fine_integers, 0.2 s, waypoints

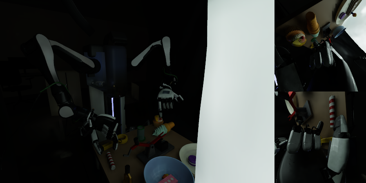R 367 -195 43, 26 -4 -96, -14 -99 0, 40, tips 48 103 63, 50 37 69, 27 74 -2, 39 71 -18, 48 69 -36. L 297 175 89, -23 -47 -85, 72 -67 17, 78, tips 29 -132 64, 35 -24 75, 25 -74 9, 40 -72 -4, 57 -69 -15. Camera 821 -345 411, -81 53 -25, 55 84 0
36656,-19454,4271,30867,-2106,4200,4042,4841,10286,6256,5000,3679,6925,2727,7371,-236,3924,7132,-1787,4790,6873,-3611,29688,17466,8905,25182,10296,-5750,7758,2871,-13199,6424,3460,-2399,7522,2516,-7404,871,4049,-7237,-434,5696,-6916,-1542

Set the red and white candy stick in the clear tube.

36477,-19180,2653,30906,-2079,4005,3740,4839,10312,6260,4988,3594,6955,2722,7370,-240,3921,7132,-1790,4782,6871,-3618,29545,17240,8838,25180,10210,-5856,8326,2885,-13125,6435,3468,-2453,7518,2516,-7404,871,4048,-7237,-436,5693,-6916,-1545
